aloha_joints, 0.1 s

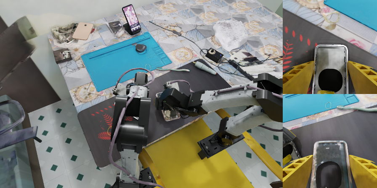R joints 43 79 31 -8 30 46, 277 -86 50, 69 -4 -72, -17 -98 -11, 78. L joints -31 108 62 -29 -26 -60, 360 98 17, 44 26 -86, 53 -85 2, 75. Camera -71 226 826, 47 -24 -85, -43 -90 1
[-0.549, 1.887, 1.090, -0.506, -0.450, -1.044, 0.80, 0.742, 1.387, 0.542, -0.136, 0.530, 0.798, 0.83]

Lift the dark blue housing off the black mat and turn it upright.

[-0.548, 1.802, 1.084, -0.523, -0.449, -1.045, 0.66, 0.739, 1.367, 0.541, -0.139, 0.528, 0.793, 0.70]
